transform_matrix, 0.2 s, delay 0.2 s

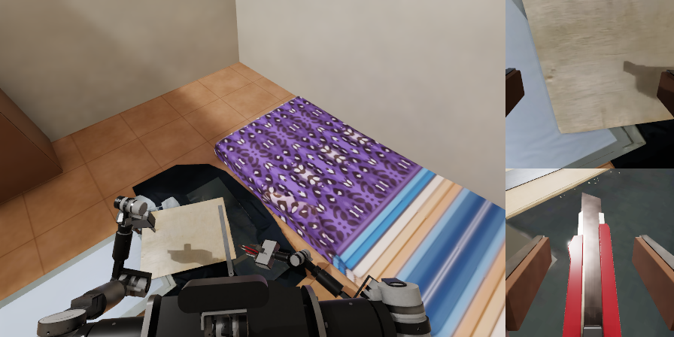R 420 -49 33, 41 74 -53, 87 -49 0, 46. L 489 474 223, 1 2 -100, 2 -100 -2, 74. Camera -41 -53 1352, 62 -3 -79, -7 -100 -2
right matrix: 0.261 0.872 0.414 0.420 0.460 -0.490 0.740 -0.049 0.848 -0.003 -0.529 0.033; gripper: 0.046
left matrix: 1.000 0.015 0.013 0.489 0.015 -1.000 0.017 0.474 0.014 -0.017 -1.000 0.223; gripper: 0.074

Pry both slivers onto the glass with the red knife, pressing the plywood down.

right matrix: 0.260 0.872 0.414 0.420 0.462 -0.489 0.740 -0.048 0.848 -0.001 -0.530 0.029; gripper: 0.044
